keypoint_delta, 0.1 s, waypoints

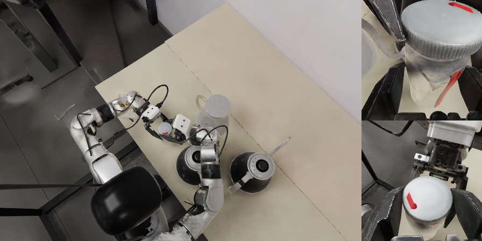R -52 816 276, -87 40 30, 33 1 95, 50. L -57 867 279, 70 39 -60, -65 -2 -76, 50. Camera 996, 0 94 35, 100 0 0

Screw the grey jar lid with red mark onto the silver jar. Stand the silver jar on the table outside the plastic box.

R500506499515504539488503461 L500499500528501532473499467
